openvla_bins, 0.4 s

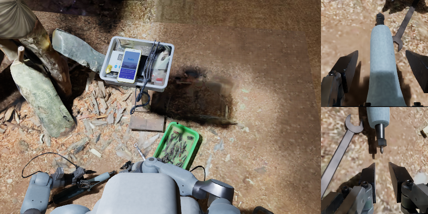R -221 358 1492, -61 21 76, -36 -93 -3, 19. L -358 390 1471, 77 8 64, 43 67 -60, 62. Camera 1545, -1 -42 -91

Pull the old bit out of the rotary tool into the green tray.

122 132 132 129 127 118 44 128 127 128 128 128 127 155
